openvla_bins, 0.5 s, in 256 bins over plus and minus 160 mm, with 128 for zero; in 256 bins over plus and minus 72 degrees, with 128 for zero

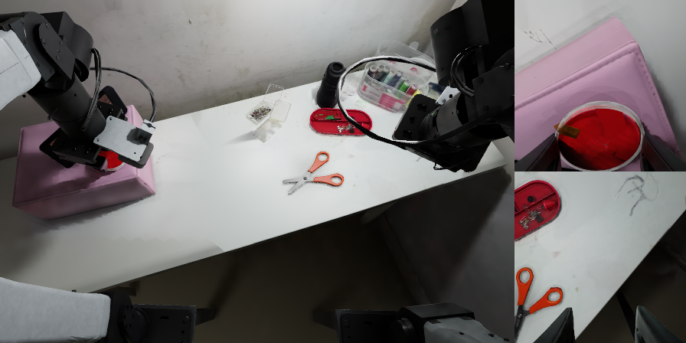R 255 -44 436, 23 7 97, 86 46 -24, 40. L -272 -32 512, -11 41 90, -23 87 -43, 53. Camera 569, -2 -42 -91

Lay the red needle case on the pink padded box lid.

128 128 128 128 128 128 108 127 131 134 128 128 128 126
